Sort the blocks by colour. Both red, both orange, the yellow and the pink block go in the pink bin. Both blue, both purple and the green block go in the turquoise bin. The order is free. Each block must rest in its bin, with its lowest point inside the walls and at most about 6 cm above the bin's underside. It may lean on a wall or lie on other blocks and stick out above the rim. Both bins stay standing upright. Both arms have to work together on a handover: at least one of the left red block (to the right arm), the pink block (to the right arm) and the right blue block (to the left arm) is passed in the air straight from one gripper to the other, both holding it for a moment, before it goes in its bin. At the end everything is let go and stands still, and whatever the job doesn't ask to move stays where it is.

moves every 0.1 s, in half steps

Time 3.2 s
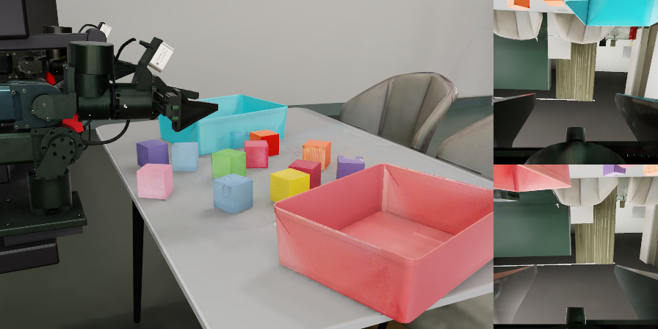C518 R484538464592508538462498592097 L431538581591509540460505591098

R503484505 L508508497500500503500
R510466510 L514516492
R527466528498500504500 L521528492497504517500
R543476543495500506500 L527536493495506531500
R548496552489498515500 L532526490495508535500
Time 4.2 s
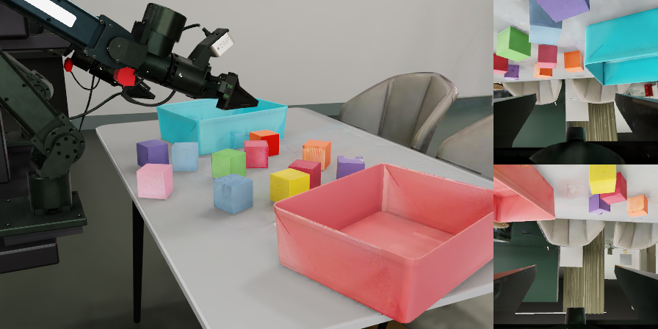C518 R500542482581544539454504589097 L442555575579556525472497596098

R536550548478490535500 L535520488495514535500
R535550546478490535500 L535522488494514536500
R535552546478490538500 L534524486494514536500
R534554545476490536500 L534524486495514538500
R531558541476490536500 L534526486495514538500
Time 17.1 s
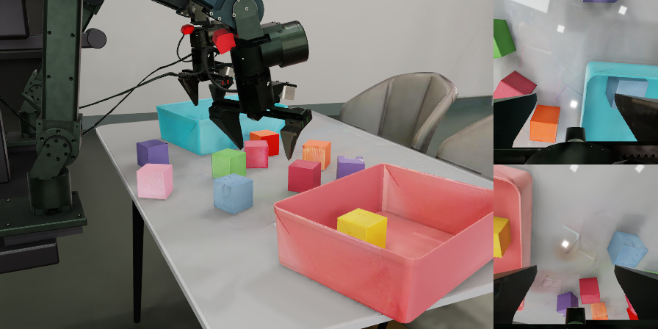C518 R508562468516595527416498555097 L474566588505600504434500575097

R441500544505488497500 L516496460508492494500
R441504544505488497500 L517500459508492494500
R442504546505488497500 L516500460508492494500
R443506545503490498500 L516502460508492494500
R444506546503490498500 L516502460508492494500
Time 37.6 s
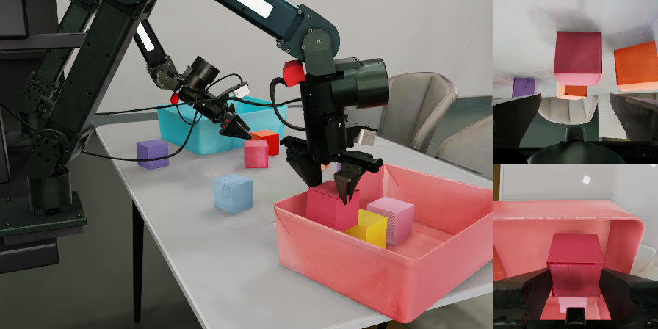C518 R533573438517597516432500573049 L503579571581559504494501600085

R503516493
R500514497
R499514498
R500516500
R502514499
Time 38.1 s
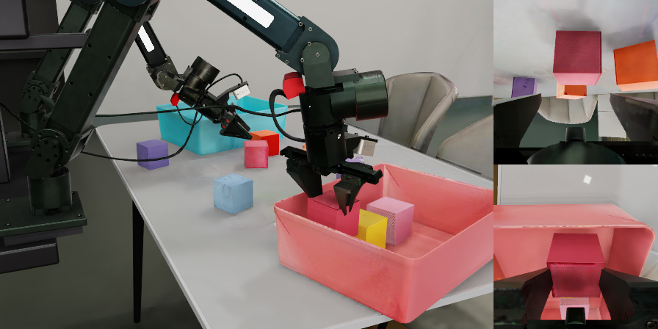C518 R533577437518597516432500574049 L503579571581559504494501600085

R500514497
R499516498
R500510500
hold
hold
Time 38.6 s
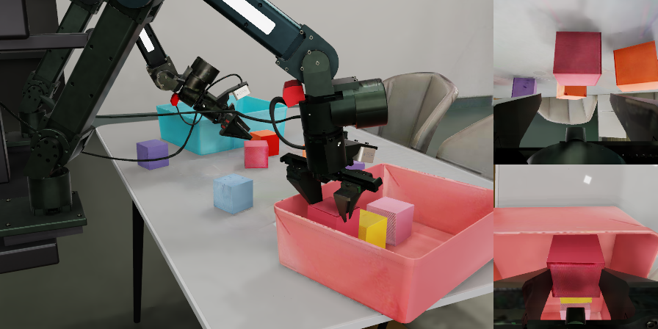C518 R533579437518597516432500574049 L503580571581559504494501600085

hold
R500518500 L510520500
R500538500 L520538501
R498548501 L526544502
R501542502 L527534500
R503528500 L523520501500500497491
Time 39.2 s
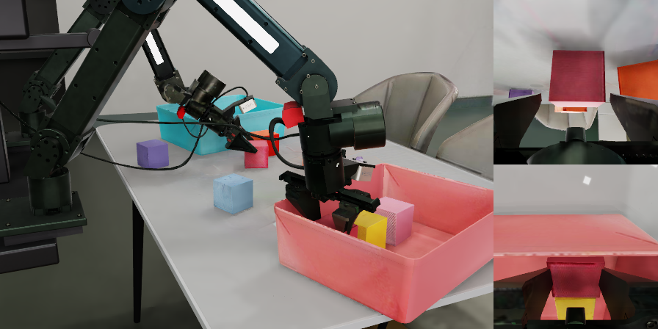C518 R533588437517597516432500573049 L506589571580560504494501600083

R503518500 L514512500500500497491
R501508502502500499526 L510502500500500497460
R500502500502500499526 L507498500500502497460
R500500500500500500522 L506496501500502497460
R500500500500500500505 L506496501499500498460
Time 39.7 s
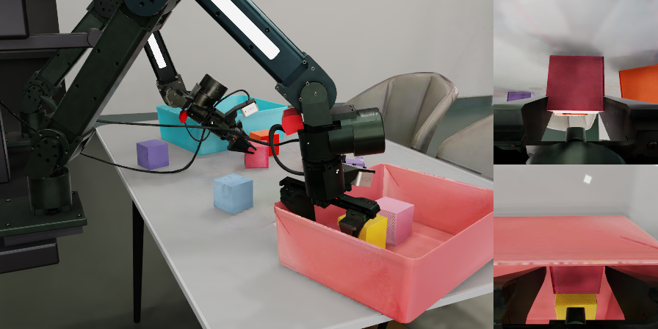C518 R533589437518597517432500573073 L507590571580559504494501600049

L504496499499500498460
L503496500499500498460
hold
R498490501 L504474492
R498478501 L507454485
R497450510502502499500 L513436466491500504490
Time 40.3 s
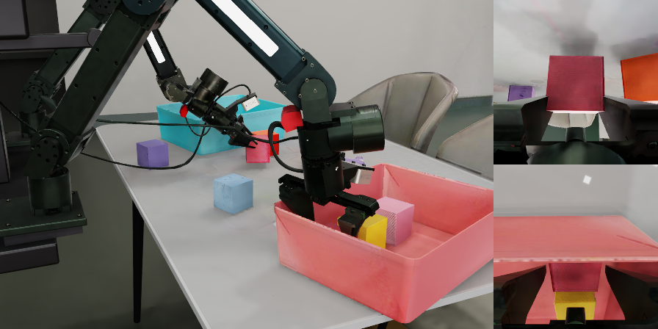C518 R533588437517597517432500573074 L508587570581559504494501600049

R497426517504504495500 L518436453481500508490
R495418528514510485500 L515454448470498513490
R490424539523514477500 L510470449463500516490
R492454530519510485500 L500488468471500515490
R499464530521512481500 L503486466469500515490
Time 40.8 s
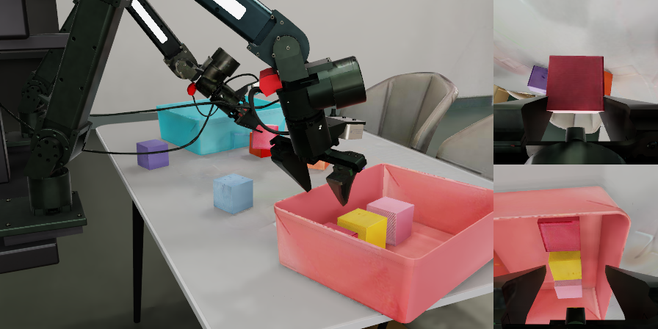C518 R531572443530592525437500578074 L512576560576565491493522597049

R497466534526514477500 L509480457464500515490
R495458542534514471523 L514474446458500517490
R501456543535512470523 L511480443458500520490
R498460546538510474513 L510486442456500521490
R498462546539508472500 L510484442456500521490
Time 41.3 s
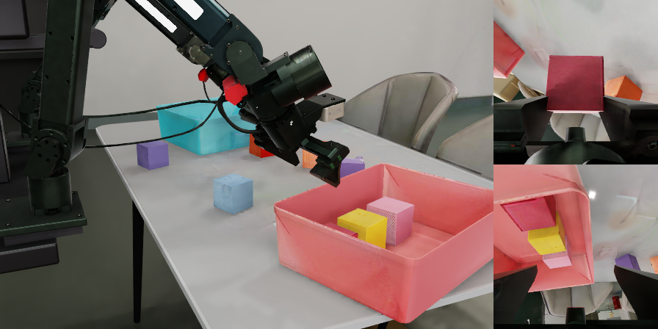C518 R528565452549576543443490582096 L517569549568567470488550586049

R497462548540504474500 L510484442455502519490
R498462550540502474500 L511484443455502519490
R498464550542498476500 L511484443455500519490
R497466551542494476500 L510484442458500520490
R495466552541490479500 L512484440458500520490
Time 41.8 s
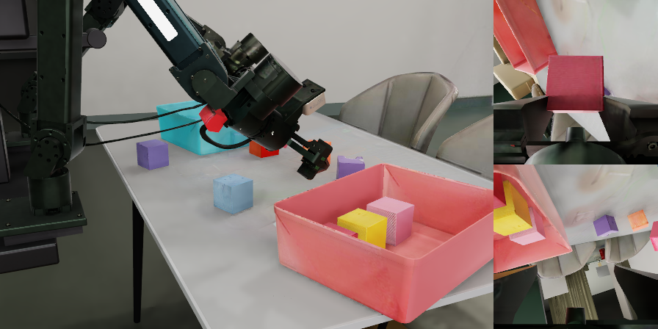C518 R526560464559550563440474576096 L521565536560562448480574565049

R494466551541488479500 L515484441458502520490
R492468552541484481500 L513484442455500519490
R492470552539482482500 L513484442455500519490
R492472552537478484500 L515482441457500518490
R492472552535474483500 L518480441457502518490
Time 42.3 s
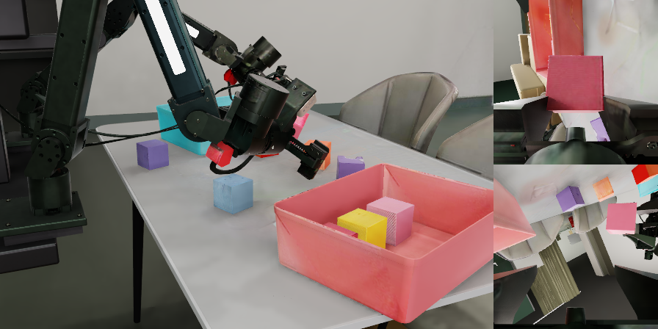C518 R524556475553521582428460557096 L525562523552549430468587537049

R491476553530474487500 L518480441455502517490
R492476555525476487500 L516482442455500517490
R499478544515486490500 L515482445460500516490
R502482530507494493500 L516480452466502514490
R503488522 L513484459471502511490
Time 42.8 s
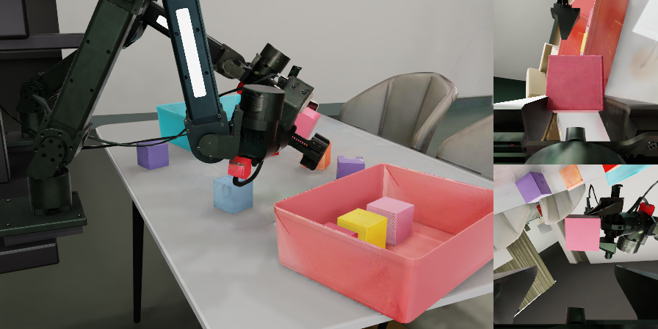C518 R521553486540506591418458539096 L529558511547532418457590510049

R505496511 L508490477483500507490
R508496504 L506494481491500504490
R507496503 L506492481494500502490
R507496503 L507494478
R507496503 L505498479496502501490
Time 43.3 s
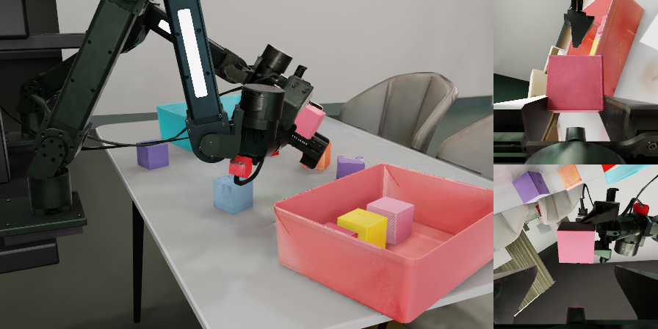C518 R522553488540506591418458539096 L530556507547527416454589503049

R508496501 L505498482496502501490
R507496503 L505498482496500501490
R507496503 L506498484496500501490
R506498501 L505498487
R504498499 L503500493
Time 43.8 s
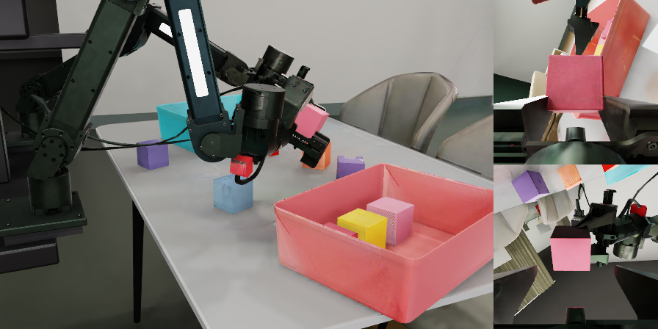C518 R522553488540506591418458539096 L531556504546525415454589501049

R506498498
R506496498
R504496499
hold
hold
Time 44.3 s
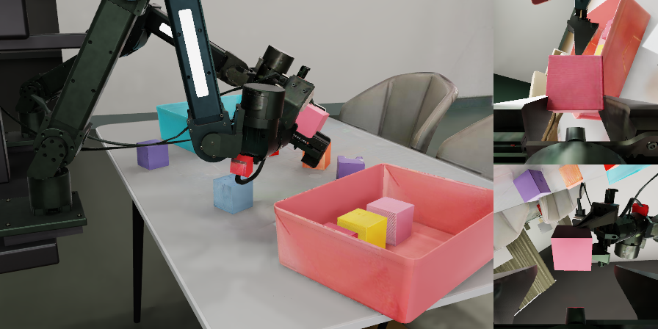C518 R522552488541506591418459540096 L531556504546525415454589500049

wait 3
R509500520
R516502537
R517506542
R516508533
R514506524
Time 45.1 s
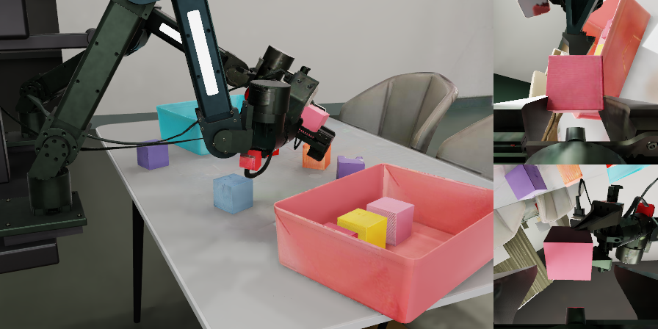C518 R526552496541505591417460539096 L531556504546525415454589500049

R512506521
R507508517
R508508514
R505508511
R505506511500500503460
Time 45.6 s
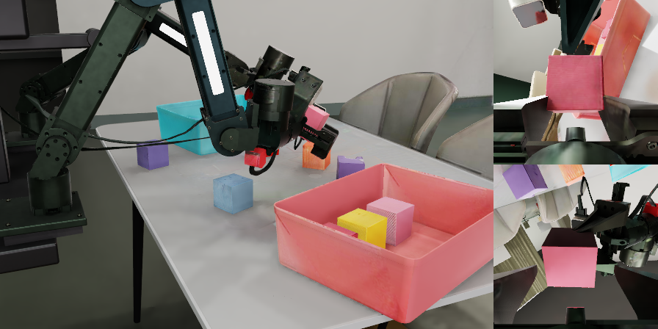C518 R528552500542505591418460540090 L531556504546525415454589501049

R506508513500500503460
R505506511500500503460
R500506507500498503460
R496504508500496503460
R493504507500496503460
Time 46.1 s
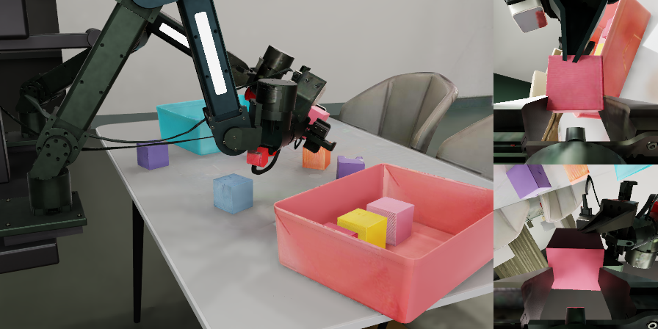C518 R530552500544506590419460542050 L532556504547525415454589500049

R492504506501496502460
R493504505501496502460
R493504505
R493504505
R493502505
R493502505
R493502505
R493502505
R495502503
R495502503
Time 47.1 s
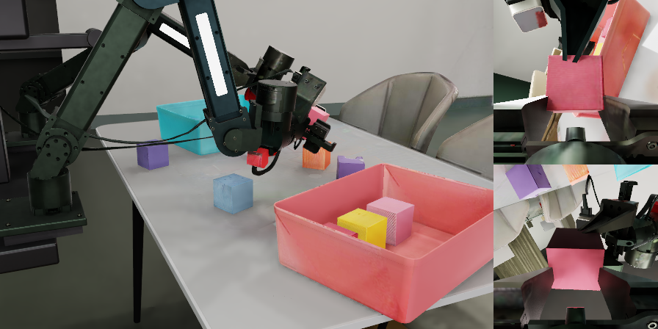C518 R530553501544505590419460542050 L532556505546525415454589501049

R495500503
R494500502
R494500502
R494502502
R494502502
R494500502
R497500502
R497502502
R497502502
R497502502
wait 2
L502498499500500500540
L502498499500500500540
L502500499500500500540
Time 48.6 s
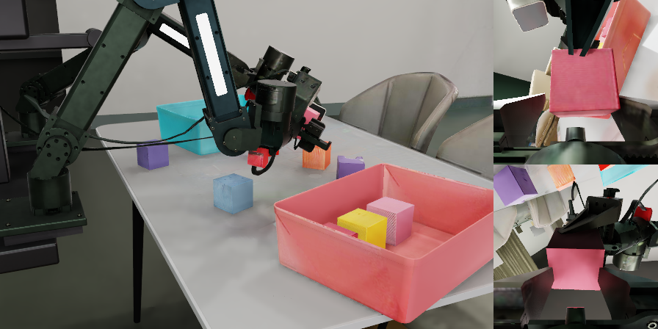C518 R525553504535505593416458534050 L532556504547525415454589500082

R523500484497516500490 L500500500500500500522
R529496482499518498490 L494504499500502503508
R526494484499516496490 L496506501
R519494489499510496490 L497506502
R511494495500506497490 L497504502
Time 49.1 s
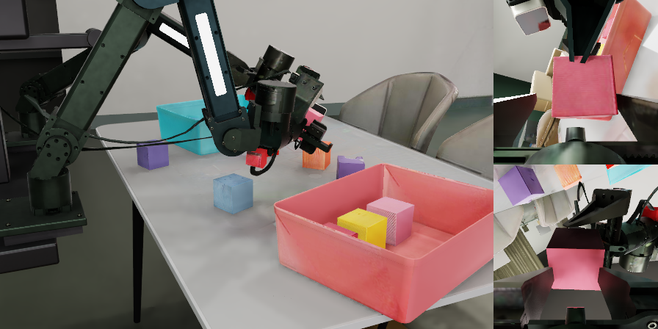C518 R528553502540506591418458539050 L532556504546525415454589500097

R506496498
R503496493 L498500511
R498496487 L497500519
R495494469 L491500546505502497500
R492496457 L486498564509504491500
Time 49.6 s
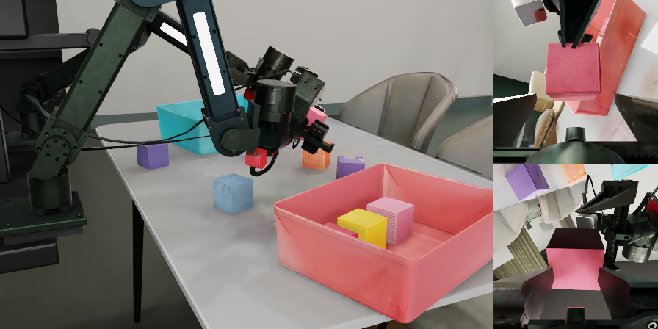C518 R529552498543505590419458541050 L531557509546526415454589502097

R495498440493506500490 L482496564518508480500
R498502431485512503490 L477496555525514473500
R504506429477520506490 L468502537530518469500
R505514431471524511490 L465502530530518467500
R509520433465524512490 L460502523530518467500
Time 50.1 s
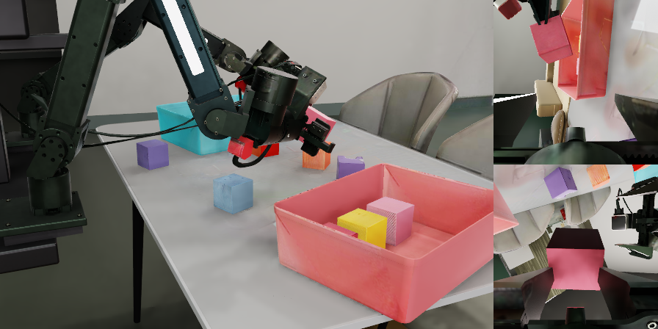C518 R529551483553517583425463555050 L526557520543532416471593520097

R512524430463524514490 L460504523530518467500
R513526432462520515490 L457506515530518467500
R515522431462518515490 L456508511532516465500
R515522431460516516490 L456510504532516465500
R515522431459512519490 L457510501532516465500
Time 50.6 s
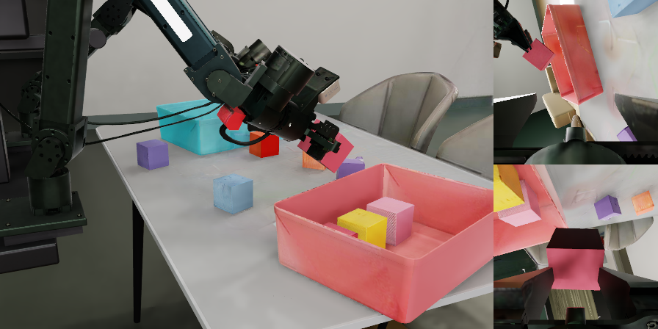C518 R534555465563548562441478578050 L515559524541541418501589545097

R515522431459508521490 L458512495532516465500
R513522432459506521490 L460510491534516464500
R513528435460504526490 L461510490534516464500
R513528435461500528490 L463510489534516464500
R513528435463498528490 L464512486531514464500
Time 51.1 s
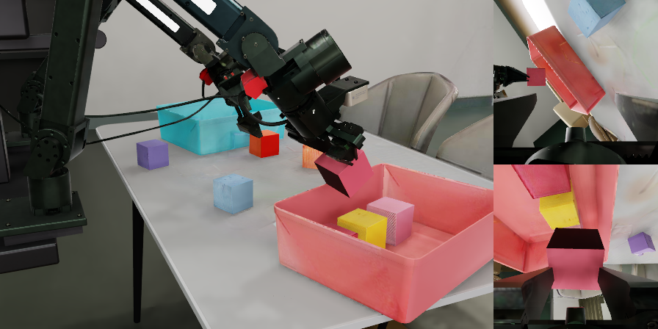C518 R540559449555574539447495585050 L504562522542550424528573563097

R510528434465494530490 L465512485531514464500
R510530437466492531490 L467512484531516464500
R510530437467490533490 L468510486532516465500
R509534440471488535490 L469514483532516465500
R508536441473486538490 L469514483532516465500
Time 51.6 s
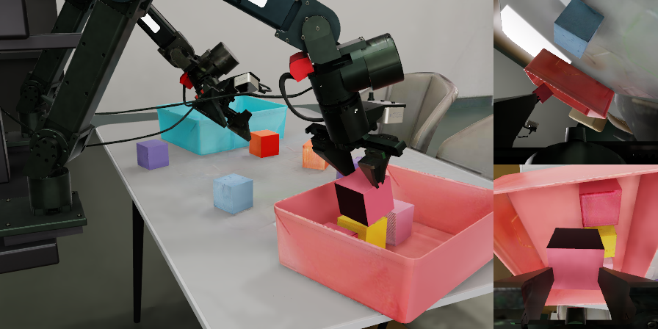C518 R546565433534592520442504581050 L495566517546556430552547571097

R506538442476484539490 L470516482531516464500
R505540445479482539490 L472516481531514464500
R499544454486484532490 L475518481531514464500
R495546465491488526490 L477518484530514467500
R493530480497494517490 L487510492520508476500
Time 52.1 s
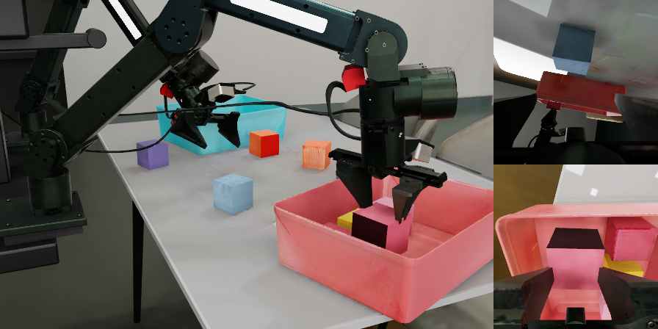C518 R549574422512599508433502574050 L488572513551559437568516571097

R494520492501498509490 L490512492515506482500
R494516499 L491516491511504485500
R496518498 L488520489511504488500
R497518500 L490518492508504490500
R494516502 L491512494507502493500
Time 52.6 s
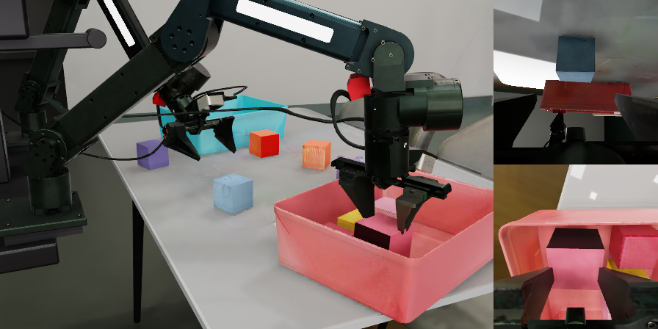C518 R549577420511599508432501574050 L485576511554559440572504569097

R493514505 L495508496504502495500
R493512505 L496508498
R493512505 L497512500
R493514505 L496514498
R493514505 L496514498
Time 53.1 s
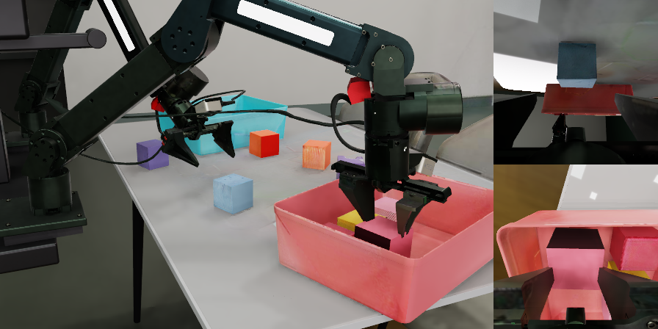C518 R549578420511599508432501574050 L485578511555559440573502568097

R493512505 L496508498
R493510505
R493510505
R493508505
R493508505
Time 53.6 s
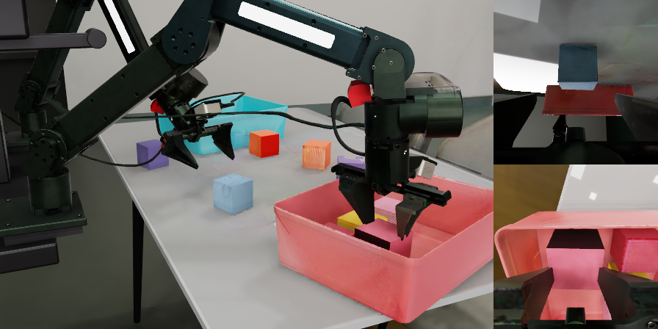C518 R549579420510599508432501574050 L484580510555558440573502568097

R493504505
R495502503
R497502502
hold
hold
R498518501 L517516483
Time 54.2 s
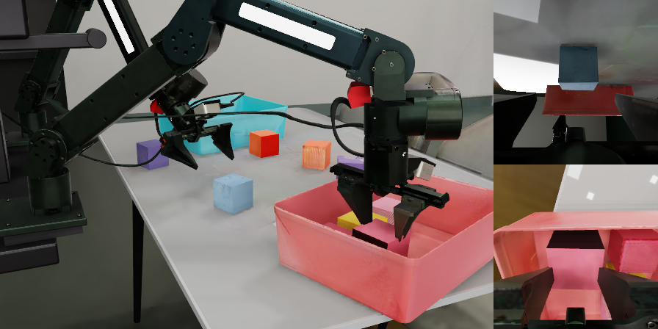C518 R548580420509599509432499574050 L485580510555558440573502568097

R498534501 L535534466
R503530500 L531532468
R506530498 L530528469
R506532498 L539530465
R504530499 L532530473500498500480
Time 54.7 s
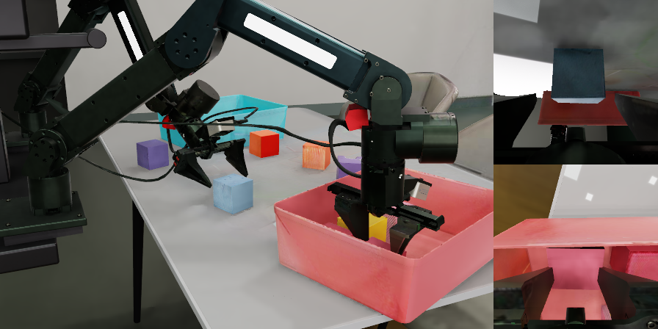C518 R548588420508599510432498574050 L492588502555559440573502568093

R504520499 L519522479500498500480
R506506498498498497525 L511510492500498500460
R504502499499498498525 L508504497500498500460
R504500499499500498521 L503502500500500500460
R504500499499500498505 L503502500500500500460
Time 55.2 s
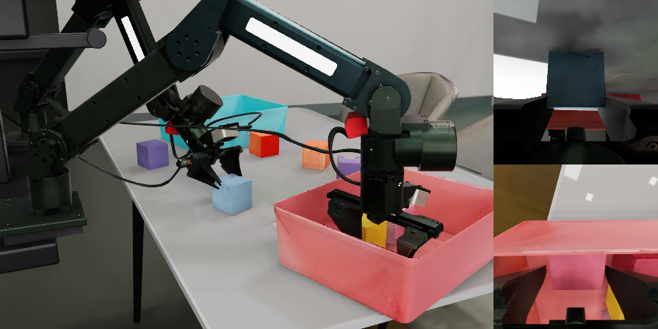C518 R548590420508599510432499573073 L494589500555559441573501569049

R504498499 L503502500500500500460
R504498499 L502502499500500500460
hold
R503490500 L500490510
R501482502 L499476520
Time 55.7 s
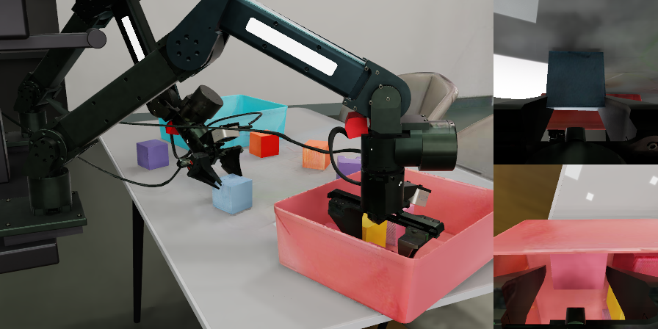C518 R548589420509599510432499573074 L494589501555559441572502569049

R500456507 L498464543
R500436514 L494460558500500500490
R502428530499504498500 L491464567501496502490
R498432546500506497500 L490468566501492502490
R496446554503510493500 L491468565498488501490
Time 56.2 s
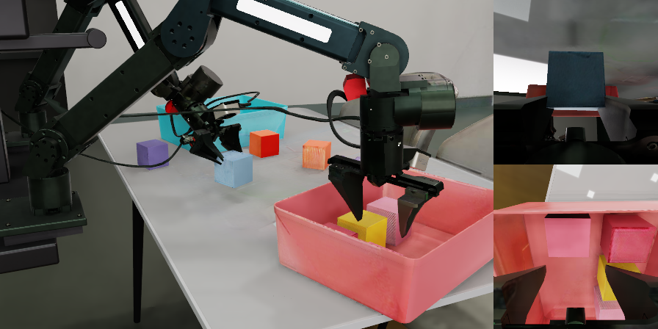C518 R549578425510599509432500574074 L494581514559559444569501573049

R496456554503512490500 L493470566498484501490
R499468557504516488523 L493470571498480501490
R502472559504518485523 L494472572498478501490
R505474563506518484513 L496474574500476500490
R506478561505518482500 L496476574501476502490
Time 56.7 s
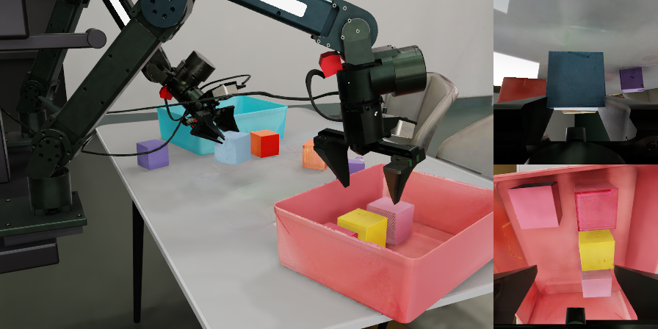C518 R548570441521597510441504581096 L494573532568558455555501584049

R506482561505518482500 L496476574501476502490
R508482560505520482500 L497478576500476503490
R506484561505520482500 L497480576498476501490
R506486561505520482500 L497480576498476501490
R508488560505520482500 L497480576501476502490
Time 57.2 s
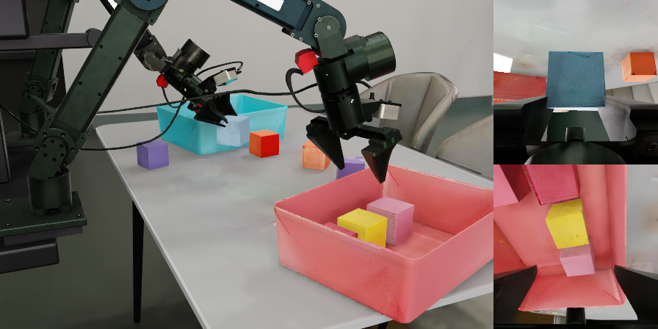C518 R547567457533594510452507587096 L494568550575558469538501593049

R508490560505520482500 L497480576501476502490
R508490560503520481500 L497480576500476500490
R508490560503520481500 L498480577500476500490
R508492560506520481500 L499480579500476500490
R510492559506520481500 L501480578500476500490
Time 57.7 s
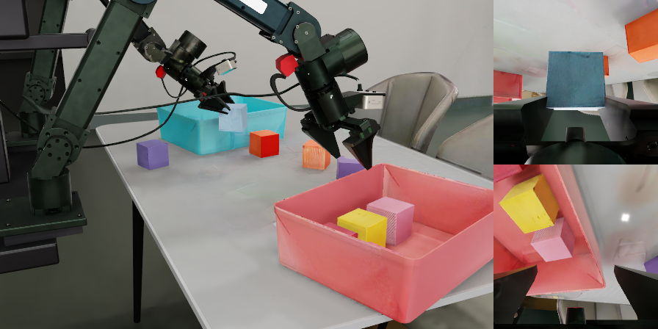C518 R547567471544589510462509592096 L493564567579559482521501598049

R508494560505520482500 L501480578500476500490
R509494558503520481500 L501480578500476500490
R507498559503520481500 L502482579500476500490
R507500559505520482500 L502482579500476500490
R507502559505520482500 L503486578500476500490
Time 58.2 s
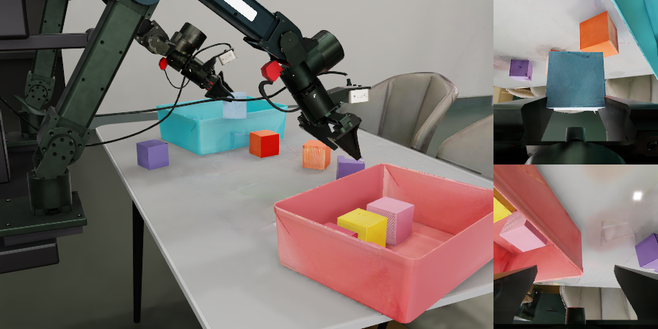C518 R547568487555583506474510596096 L494560585581558498502501600049

R507502559506520481500 L503490578500476500490
R509502558505522479500 L502492579500476500490
R509502558505522479500 L502492579500476500490
R509500558506522481500 L505494580500476500490
R511496558508522480500 L505496580500476500490
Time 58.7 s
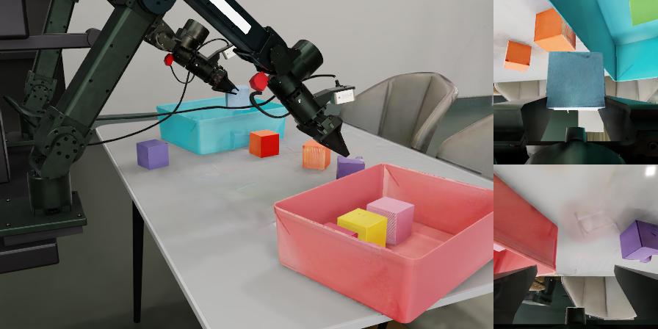C518 R547571503565576501488509599096 L495558606580558515481501598050

R510498556505522479500 L505500580500476500490
R509502558505520479500 L505502580498474501490
R507504556505520479500 L506504579498474501490
R507504556506520481500 L506506579500476500490
R507504556506522481500 L508512577501476502490
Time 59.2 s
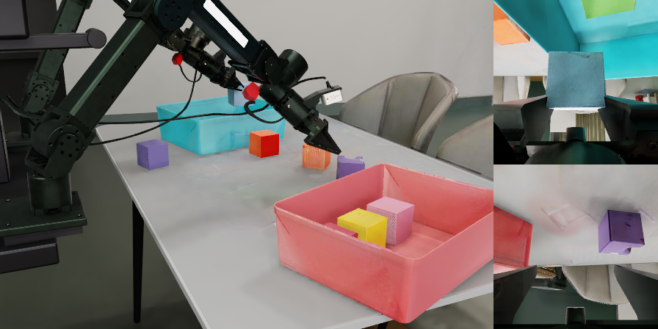C518 R548574519574567495501506600096 L497560624576559529463501593050

R506506554506522481500 L511516578501476502490
R504510551503518483500 L511520575500474500490
R503512549502516486500 L512526572500474500490
R503514542502512489500 L515534570500478500490
R501512533500510493500 L516536565500480500490
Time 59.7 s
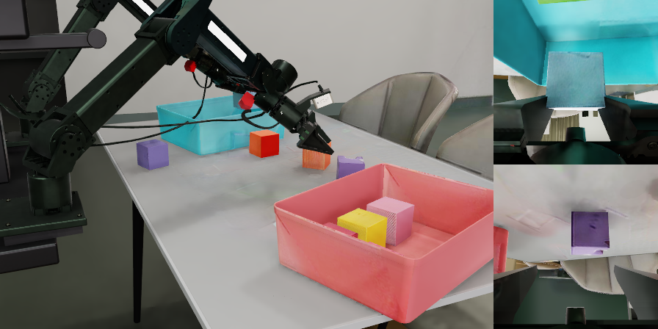C518 R548578532579561491509503600096 L501565639570559541448501586050

R503506515499508496500 L508524543500488500490
R505504507499506496500 L509522530500492500490
R505502504499506496500 L513522525500494500490
R505504504499504496500 L512528524
R502502503 L508526521500494500490
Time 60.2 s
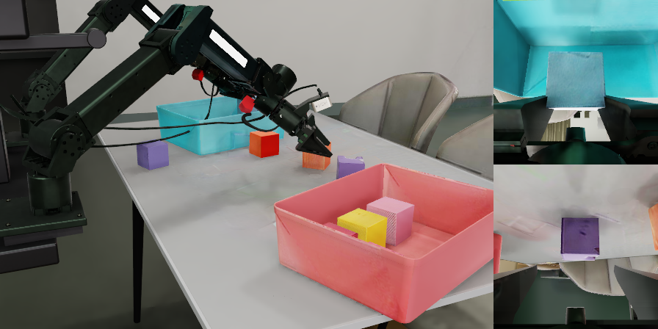C518 R548581536579560490511503599096 L504573647566559545443501582050

L504512517
R503496498499504496500 L505508514
R505496497499504496500 L506508513
R505498497498504497500 L505514511
R505498497499504496500 L504514509
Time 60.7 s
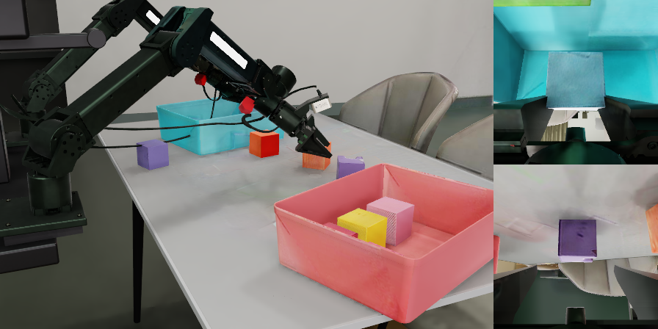C518 R548581537579560490510503599096 L505576649566560546442501581050

R502498496498504497500 L505510511
R502498496499504496500 L505508511
R502498496499504496500 L504508509
R504496495499504496500 L502504506
R503498493498506497500 L502498506
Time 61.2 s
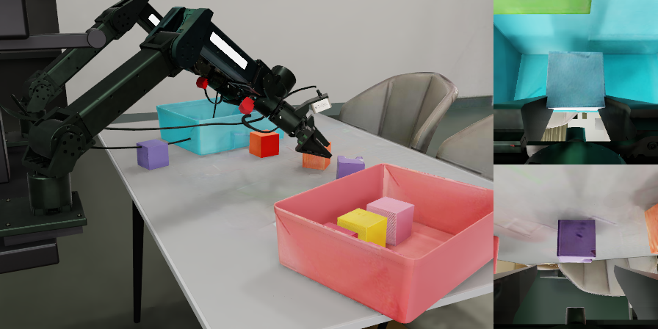C518 R548581537579560490510502599096 L506579650566560546442501581050

R503498493498506497500 L501496504
R502498496 L501498504
R502496499 L501500504
hold
hold
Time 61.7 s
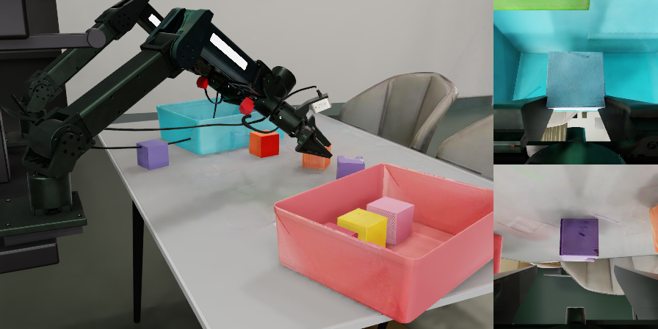C518 R548581536580559488513503599096 L506578650566559547441501581050

hold
hold
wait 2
R525516497 L500516500
R549534493 L500534500
R543536492 L499534498
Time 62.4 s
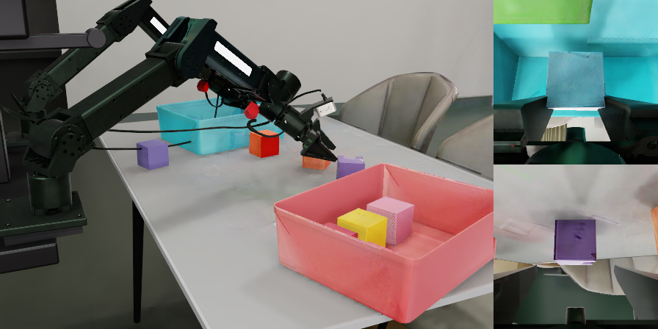C518 R553585536580558487514503599096 L507582651566559547441501581050

R548536488 L497534500
R551532496 L497534500
R539530500501494502480 L496532498
R523526498498494504480 L498526497
R513510501501496502460 L499512498500500500526
